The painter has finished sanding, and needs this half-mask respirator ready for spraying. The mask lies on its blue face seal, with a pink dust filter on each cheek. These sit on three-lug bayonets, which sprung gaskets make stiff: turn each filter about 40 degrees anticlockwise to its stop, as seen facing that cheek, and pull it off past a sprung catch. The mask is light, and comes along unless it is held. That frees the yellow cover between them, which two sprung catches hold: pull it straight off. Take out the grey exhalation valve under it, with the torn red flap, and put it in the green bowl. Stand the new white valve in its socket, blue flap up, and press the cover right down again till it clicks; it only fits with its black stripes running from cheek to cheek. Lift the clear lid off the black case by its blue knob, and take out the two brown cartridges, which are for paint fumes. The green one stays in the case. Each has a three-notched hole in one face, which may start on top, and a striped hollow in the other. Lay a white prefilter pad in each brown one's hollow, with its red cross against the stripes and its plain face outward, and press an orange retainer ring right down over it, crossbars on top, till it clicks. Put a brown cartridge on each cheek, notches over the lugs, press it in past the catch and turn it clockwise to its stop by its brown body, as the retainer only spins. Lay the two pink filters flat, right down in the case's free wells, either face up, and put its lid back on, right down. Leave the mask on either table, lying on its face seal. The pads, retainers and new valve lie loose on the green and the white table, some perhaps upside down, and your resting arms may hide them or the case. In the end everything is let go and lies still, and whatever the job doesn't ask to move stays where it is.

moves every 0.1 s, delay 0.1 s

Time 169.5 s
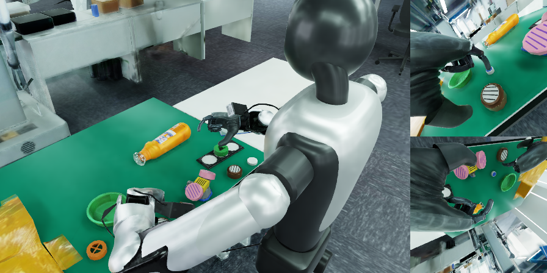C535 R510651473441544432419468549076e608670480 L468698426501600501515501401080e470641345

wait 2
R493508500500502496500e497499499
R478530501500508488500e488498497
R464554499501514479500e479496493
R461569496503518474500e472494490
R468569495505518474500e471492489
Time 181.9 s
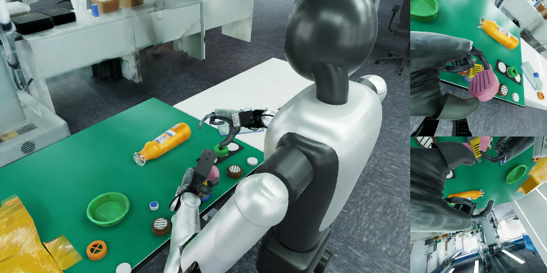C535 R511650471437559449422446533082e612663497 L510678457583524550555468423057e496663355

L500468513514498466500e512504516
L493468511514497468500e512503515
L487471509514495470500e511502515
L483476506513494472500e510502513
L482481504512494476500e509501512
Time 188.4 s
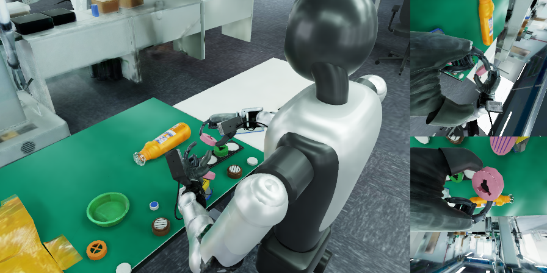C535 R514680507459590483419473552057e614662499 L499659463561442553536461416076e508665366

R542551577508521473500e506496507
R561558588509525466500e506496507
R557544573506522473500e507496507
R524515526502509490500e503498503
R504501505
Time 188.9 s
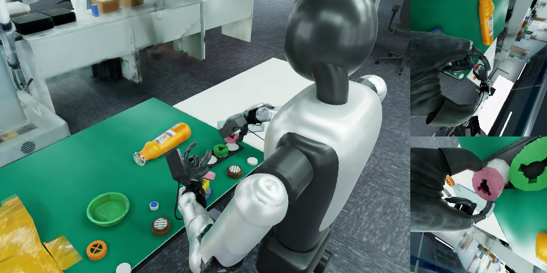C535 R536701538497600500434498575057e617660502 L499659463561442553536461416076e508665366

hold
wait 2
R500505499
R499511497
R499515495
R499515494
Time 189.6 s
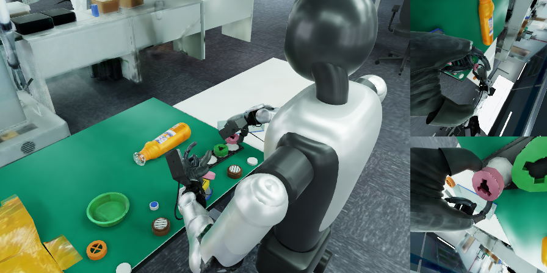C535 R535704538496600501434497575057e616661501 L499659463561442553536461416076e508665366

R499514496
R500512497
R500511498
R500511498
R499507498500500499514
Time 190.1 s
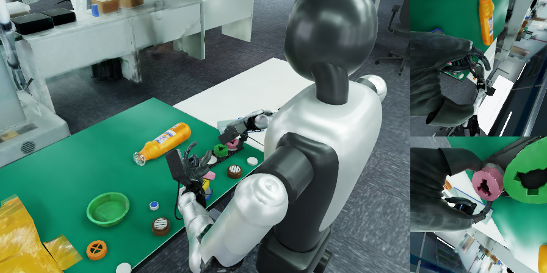C535 R535710538497600500434497575057e615662500 L499659463561442553536461416076e508665366

R499503498500500500514e497503495
R499501499500500500506e498503495
R500502498
R500495498
R500489499
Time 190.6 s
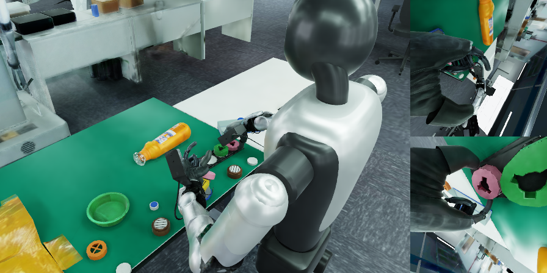C535 R535710537497600500434498575066e615662499 L499659463561442553536461416076e508665366

R500486501
R501486501
R501488501
R501488501500500500518
R501487501500500500518
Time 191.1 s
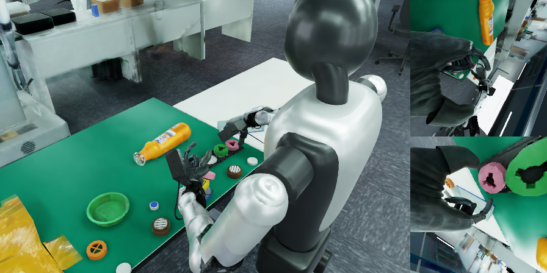C535 R535703537497600500434498575072e616662499 L499659463561442553536461416076e508665366

R501485501501500500509
R501485502e498503495
R500488502e496504494
R499495498
hold
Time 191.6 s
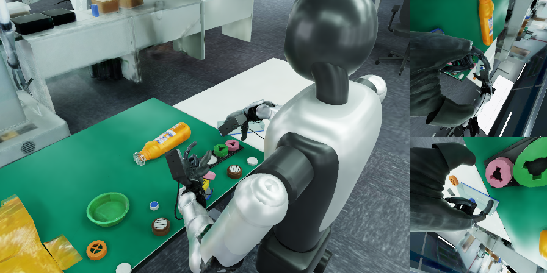C535 R535697537497600501434497575080e615662499 L499659463561442553536461416076e508665366

hold
hold
hold
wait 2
L502501500499501501500e499500500
L505502501498502505500e498499500
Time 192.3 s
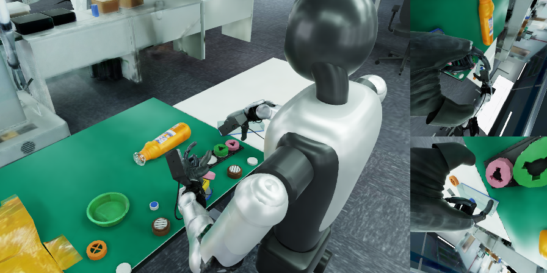C535 R535697537497600501434497575080e615662499 L500659463562442553536461416076e507665366

L510503503497503510500e495498500
L513505504496504514500e491497500
L516507504495505519500e489496500
L518510503494506524500e487496499
L518514503494506527500e486495499
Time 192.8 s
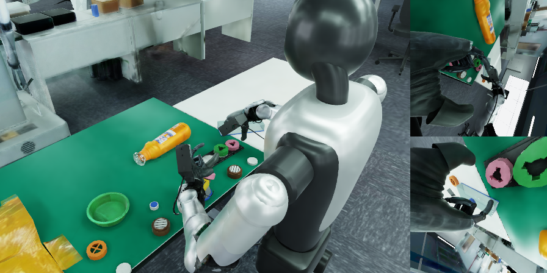C535 R535697537497600501434497575080e615662499 L508663465580468551540465415076e504664366

L515518502494506529500e484494500
L513521500493506532500e483493499
L509524498494506534500e482492498
L504526496495506535500e482491498
L498526495496505536500e481491498
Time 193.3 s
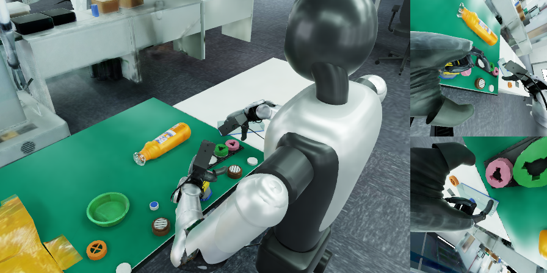C535 R535697537497600501434497575080e615662499 L515675464587525541546482413076e496661366

L493525494498505536500e482490497
L488525494499505536500e482490498
L484523494500504535500e482489497
L481519493500504534500e483489497
L480516493501505532500e484490496
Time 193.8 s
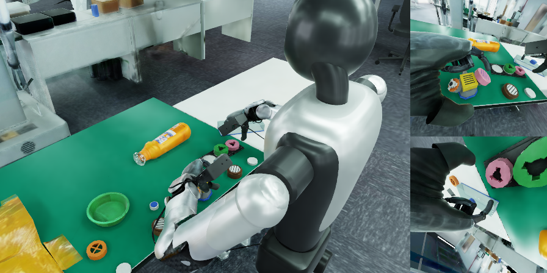C535 R535697537497600501434497575080e615662499 L510688461556575534541510410076e488656365

L479512494502505530500e486490497
L479509495503505527500e487490497
L481506496503504523500e489491497
L483504496502504519500e490492497
L487502496502504516500e492494497
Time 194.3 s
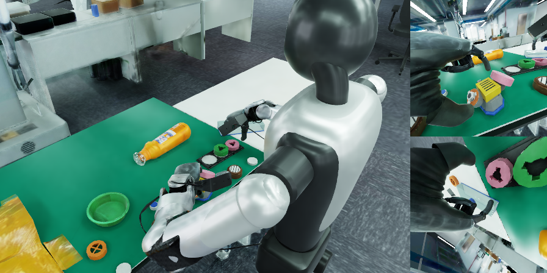C535 R535697537497600501434497575080e615662499 L501694459520592535524530408076e482652364

L490501497502502512500e494495498
L494500499501501506500e496497499
L496500499e498498500
hold
hold
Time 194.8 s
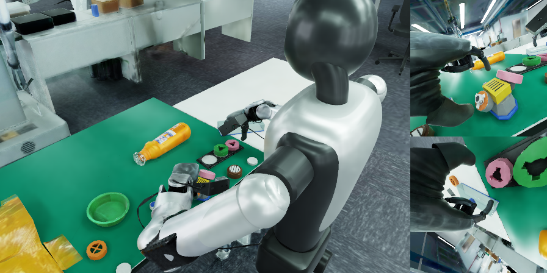C535 R535697537497600501434497575080e614663496 L498694458511593536518534408076e480650363

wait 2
R493501488496499502500e496503495
R475504456488498507500e488509481
R457503419478496512500e479515464
R449496395472495514500e473517450
R452485393470496515500e473513446
R461479409473497513500e478508452
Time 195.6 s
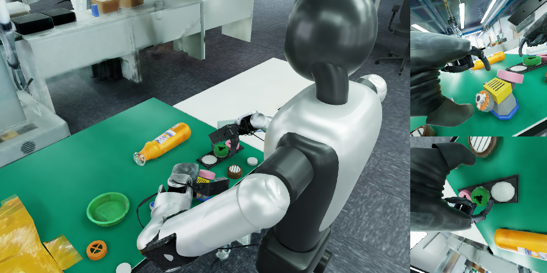C535 R515695498478590463429511569080e606668483 L498694458511593536518534408076e480650363

R477483442482498507500e486503468
R491492477493500503500e494501486
R499498496
hold
hold
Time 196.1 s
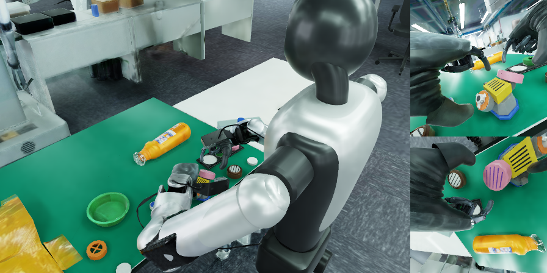C535 R509691483473582450427516566080e601670472 L498694458511593536518534408076e480650363

hold
R498504498 L501504500501500500489
R497508495 L501508500501500500489
R497509493 L503510500
R497508493 L504508501e512510501
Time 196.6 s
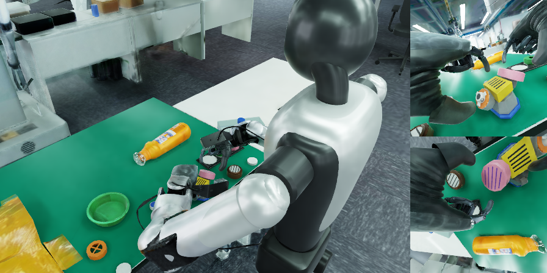C535 R509693482473582450427516567080e601670471 L497696458510592537519535408069e481651363

R498507494 L504507501500501500500e513511500
R498507494 L505507500
R498505496 L503505500
R499504496 L502504501
R499504497 L502505501
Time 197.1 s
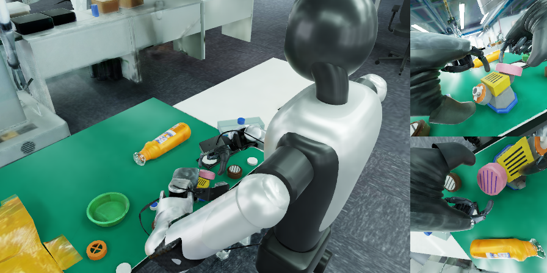C535 R508696480473582450427516567080e601670471 L498699458510592537518535408069e484654364

R498505496 L502506501
R498505496 L502505500
R499504496 L502504499
R499504497 L502505499e507506499
R499505497 L502505499e508506499
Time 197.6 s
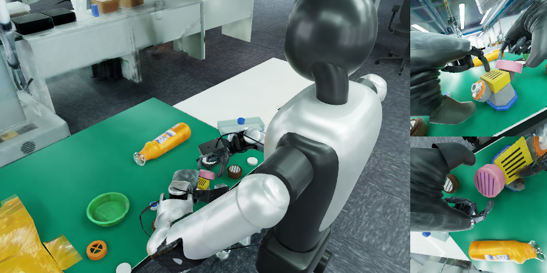C535 R507698479473582450427516567080e601670470 L498702458510592537517535408069e486655364

R499504497 L503505499
R499503497 L503505498
R499502498500499499470 L502505498
R499501498500499499470 L502504498
R499499499500499500488 L502504498
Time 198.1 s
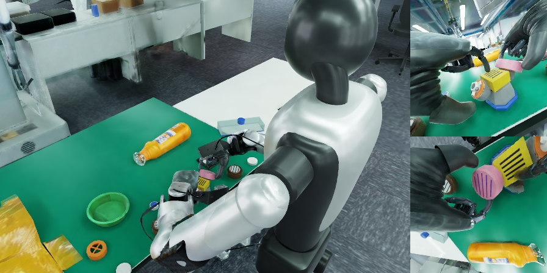C535 R507700478474582450427518566058e600670470 L497702458510592539518536409069e487656364

R498498500 L504505497
R498498500 L504505497
R498498500 L503505497
R498497500 L503505497
R498497500 L503504497
R499498500502495504500 L503504498
R500498500503490507500 L504504498
R500498500504488508500 L503504498
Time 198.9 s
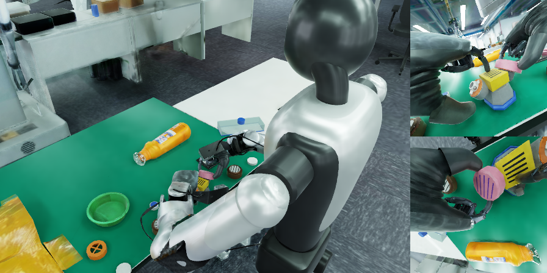C535 R507700478474582449422513561058e601669472 L498702458510592538518536409069e487656364

R500498500504487508500 L503504498
R500499500504487508500 L503504498
R500499500504487509500 L503504498
R500499500504487508500 L503504498
R500498500504487508500 L503504498
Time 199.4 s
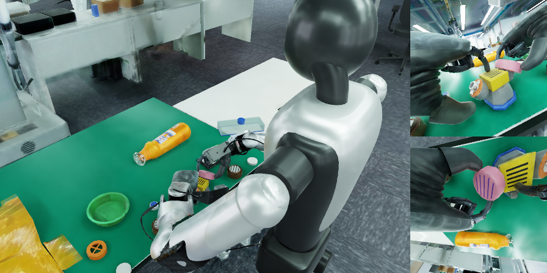C535 R508700478474582449409497542058e602668481 L498702458510592538518536409069e487656364

R500498500504487508500 L503504498
R500499500504487508500 L502504498
R500499500504487508500 L502504498
R500499500504487508500 L502504498
R500499500504487508500 L502504498
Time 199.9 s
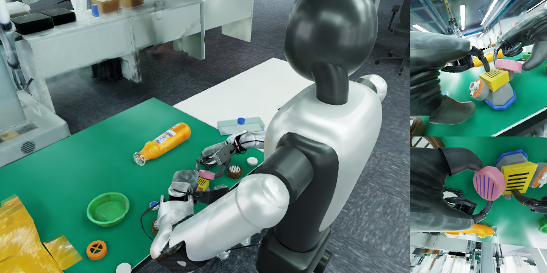C535 R508700479473582449404481520058e600664487 L498702458510592538518536408069e487656364

R500499500504487507500 L502504498
R500499499502493504500 L502504498
L502504498
L502504498
L502504498
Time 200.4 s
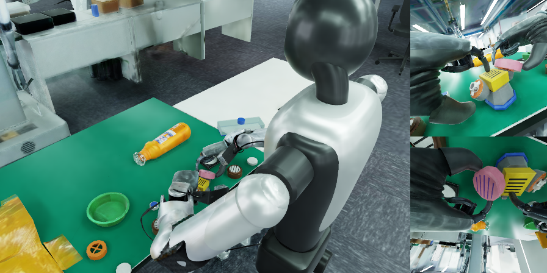C535 R508700479473582449404474509058e597662490 L498702458510592538518536408069e487656364

L502504498
L502504498
L502504498
L502504498
L502504498
L502504498
L502504498
L502504498
L502504498
R501496501 L502504498
R502493503 L502504498
R502490506 L501504498
R502488507 L500504498
R502488508 L499505497
R502489508e505495513 L499505497
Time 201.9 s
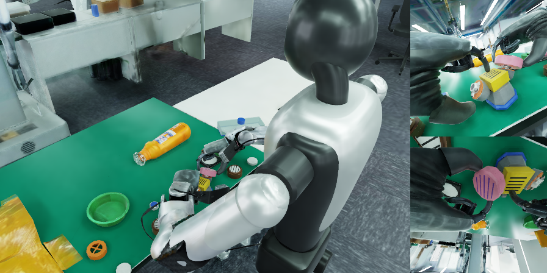C535 R509696480473582449404473508058e599662492 L499702458511592538517536408069e487656364

R503495508e505494514 L500500498
R502497508 L499496498
R502497506 L499493498
R502497506 L498492500
R502497506 L498491501
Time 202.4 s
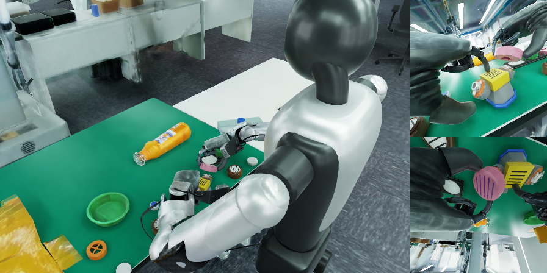C535 R510693481474582449404474508058e601661495 L499700457511593536517534408069e486656363

R501497506 L498491502
R501498506 L498491502
R501498506e502495509 L498492502
R501498505e502495509 L497492501
R502499506 L497492501
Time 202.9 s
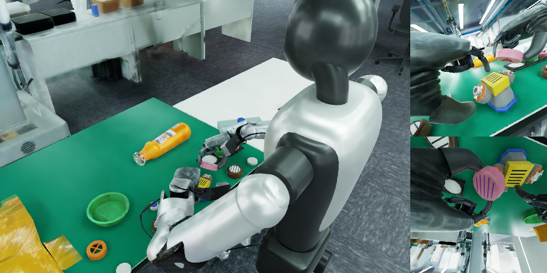C535 R511692482473581448404474508058e602660497 L499697457511593536517534408069e485655362

R501498505 L498493502
R501498505 L498493502
R501498505 L498492501
R501498505 L497492501
R501498506 L498493502
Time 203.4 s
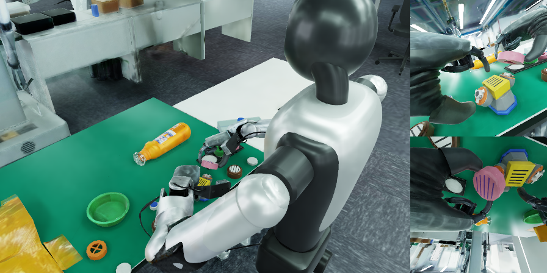C535 R511691483474582449404474508058e602659498 L499695457511593536517534408069e484654361

R501498506 L498493502
R501498506e501495508 L498492501
R500498505e501495508 L497494501
R501500505 L497496502
R500500503 L498497502
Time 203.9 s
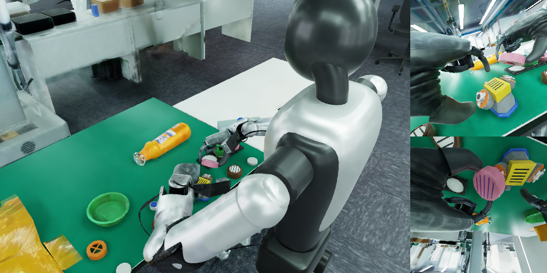C535 R511690484474582449404474508058e603658500 L499693457511593536517534408069e484654361

R500500503 L498497502
R500500503 L498497501
R500500503 L499497501
R500500502 L499499501
hold
hold
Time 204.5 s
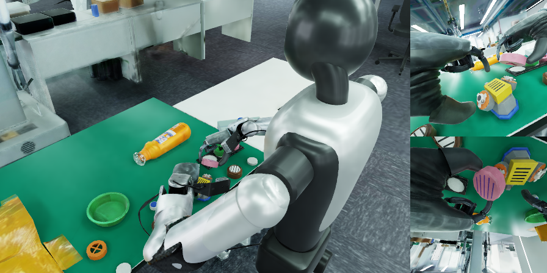C535 R511690484473582449404474508058e602658500 L498693457510593536518534408069e484654361

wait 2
R499504506504502497500e498499500
R495514520512507491500e494498500
R491522537521513485500e489496498
R491522551527517482500e485495497
R496516557528519483500e485495497
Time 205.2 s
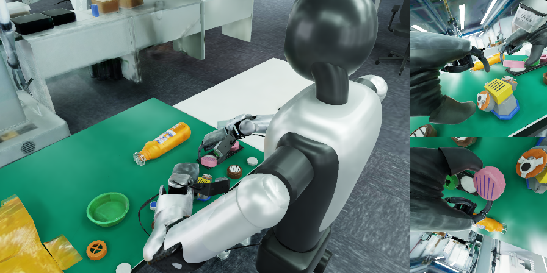C535 R510699500487597479403491521058e600657500 L498693457510592537518535408069e484654361

R500508552524518486500e487495497
R501502533515512491500e491497498
R499499512506504497500e495498499
hold
R499500498
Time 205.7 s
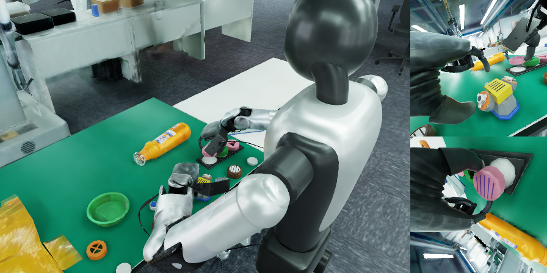C535 R510701515500600504407498537058e596655499 L498693457511592537518535408069e484654361

R499500498
R499500498
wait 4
R500506499
R500512498
R501516498
R501512499499501499500
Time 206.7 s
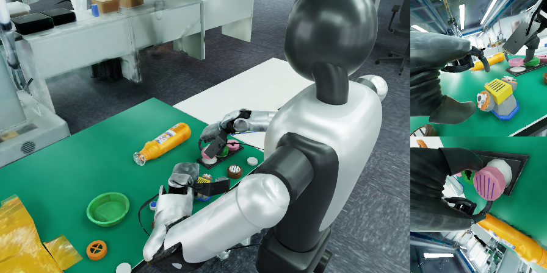C535 R510705515499600505407497536058e595656498 L498693457511592537518535408068e484654361

R501510499
R500509500
R500510500
R500510500
R500505500500500500514
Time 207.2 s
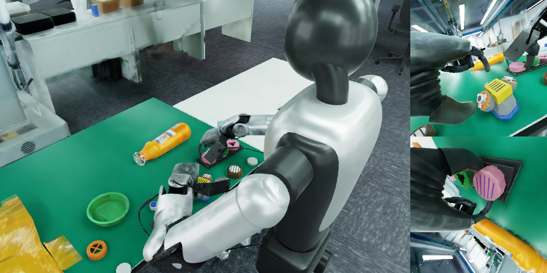C535 R510710515499600504407498537058e594656497 L498693457511592537518535408068e484654361

R500501500500500500514
R501500500500500500506
hold
R501501501
R501501502
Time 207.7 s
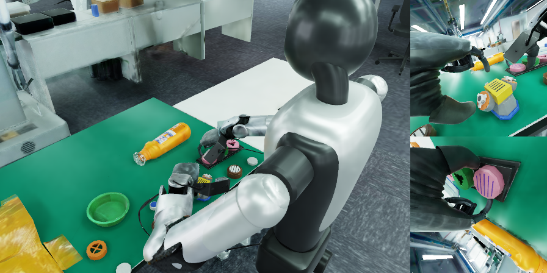C535 R510710514499600504407498537066e593656497 L498693457511592537518535408068e484654361

hold
hold
R500494500
R500488500
R500485501
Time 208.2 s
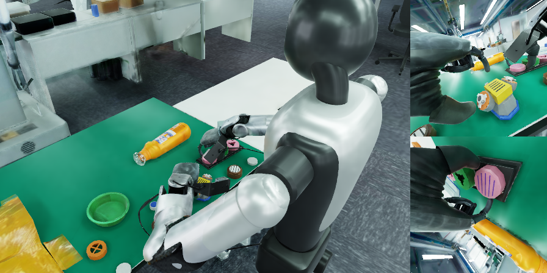C535 R510708514499600504407498537066e594656497 L498693457511592537518535408068e484654361

R501486501
R500486501
R500486501
R500488501
R500493501
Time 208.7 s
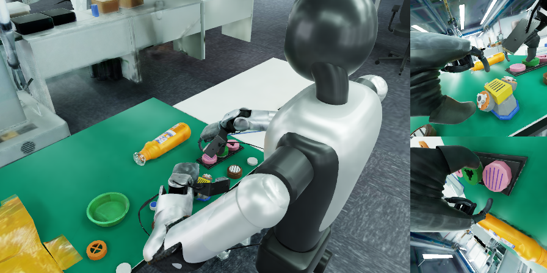C535 R510701514500600504407498537066e596655499 L498693457511592537518535408068e484654361

R500497501
hold
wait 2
R504499517500506500500e502499503
R518496559500522500500e508495512
R542492606500539500500e516491522
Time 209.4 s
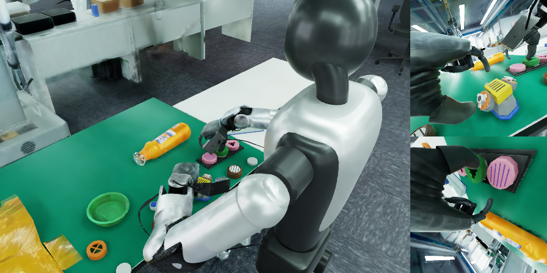C535 R513700524500600503413498549066e598654502 L498693457511592537518535408068e484654361

R566487631500550500500e522487527
R582484624498551501500e524485527
R580484597497543502500e522486522
R556490559498528501500e514491514
R522496522499511501500e505496505
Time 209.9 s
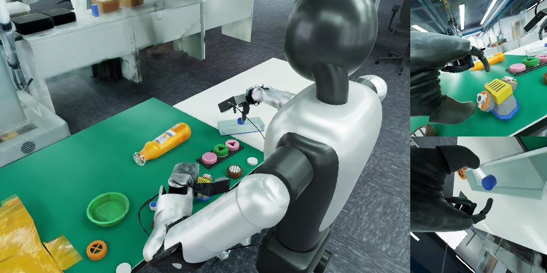C535 R548693577500600500473500596066e607649511 L498693457511592537518535408068e484654361

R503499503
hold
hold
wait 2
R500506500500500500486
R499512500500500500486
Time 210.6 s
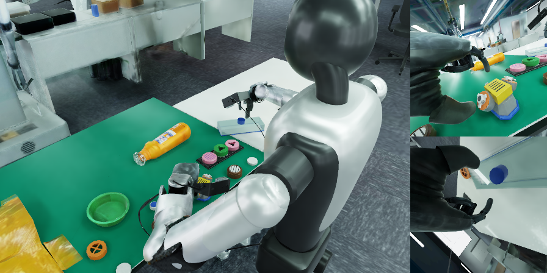C535 R549693578499600500474500597062e607648512 L498693457511592537518535408068e484654361

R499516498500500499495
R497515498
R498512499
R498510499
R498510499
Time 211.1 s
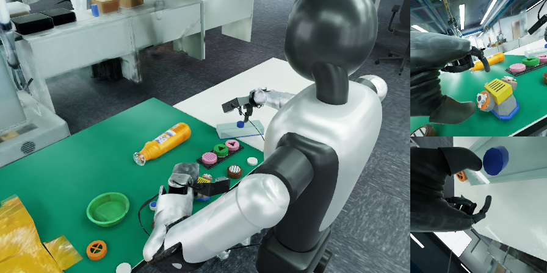C535 R549700578500600500475500597054e605648512 L498693457511592537518535408068e484654361

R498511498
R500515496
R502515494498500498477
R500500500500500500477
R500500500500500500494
